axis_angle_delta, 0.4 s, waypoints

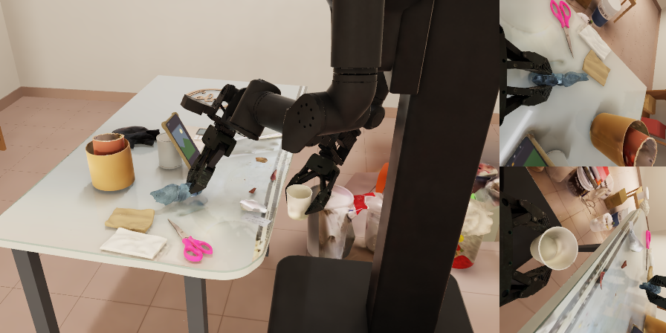R 84 -23 -103, 46 60 -66, 79 -61 0, 63. L 343 114 26, 45 37 -81, 47 -87 -14, 18. Camera 52 1114 678, 12 -86 -49, -99 -14 0

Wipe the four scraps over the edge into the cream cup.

right position: 0.7 4.4 0.4; rotation: 0.83 -0.55 -0.05 0.6; gripper: 5.4
left position: 0.0 0.0 0.0; rotation: -0.30 -0.94 -0.14 0.1; gripper: 0.0
